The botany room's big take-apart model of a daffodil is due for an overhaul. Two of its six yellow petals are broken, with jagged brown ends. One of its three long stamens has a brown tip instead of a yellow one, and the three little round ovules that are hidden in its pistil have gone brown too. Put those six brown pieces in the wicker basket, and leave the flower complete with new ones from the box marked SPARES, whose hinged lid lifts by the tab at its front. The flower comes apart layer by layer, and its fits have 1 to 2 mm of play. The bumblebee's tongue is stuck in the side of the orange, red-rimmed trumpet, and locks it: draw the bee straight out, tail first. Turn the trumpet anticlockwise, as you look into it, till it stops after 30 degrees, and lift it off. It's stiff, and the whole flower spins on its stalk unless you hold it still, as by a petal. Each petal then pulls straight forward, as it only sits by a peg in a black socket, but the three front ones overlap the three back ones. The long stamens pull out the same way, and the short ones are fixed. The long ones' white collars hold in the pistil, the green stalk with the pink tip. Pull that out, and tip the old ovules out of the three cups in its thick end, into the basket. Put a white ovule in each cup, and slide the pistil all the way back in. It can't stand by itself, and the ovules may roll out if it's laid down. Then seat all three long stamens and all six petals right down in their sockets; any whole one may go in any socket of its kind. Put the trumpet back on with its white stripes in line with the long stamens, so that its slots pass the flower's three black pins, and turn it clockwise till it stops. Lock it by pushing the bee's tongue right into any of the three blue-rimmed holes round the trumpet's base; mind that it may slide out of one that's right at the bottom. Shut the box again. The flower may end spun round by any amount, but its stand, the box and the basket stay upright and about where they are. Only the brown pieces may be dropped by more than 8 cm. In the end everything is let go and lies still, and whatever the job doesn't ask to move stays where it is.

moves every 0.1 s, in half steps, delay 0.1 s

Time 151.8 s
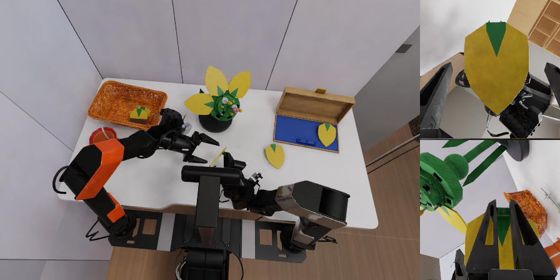C562 R518695339481528594455583467013 L508687334590543491543416532092

L532518496
L530516494
L526514497
L514510499
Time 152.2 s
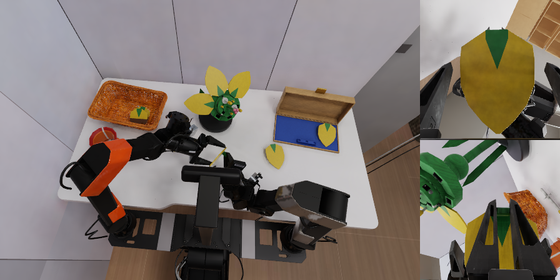C562 R518695339481528594455583467013 L513690333590543491544416532092

L506504500
L500500502502500502467
L500498502502500500467
L500498500500498500481
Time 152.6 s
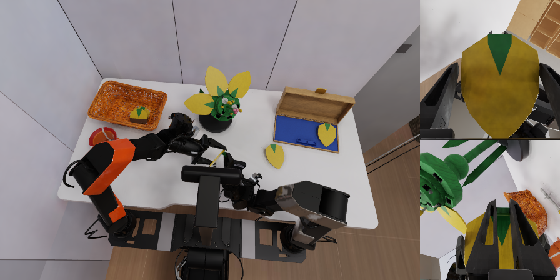C562 R518695339481528594455583467013 L514691333589544491545416532079

L500498500500500500487
L500498500502500500487
L500500500500500500487
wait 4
R500500502500500500522
R500500502500500500522
R500502500500500500516
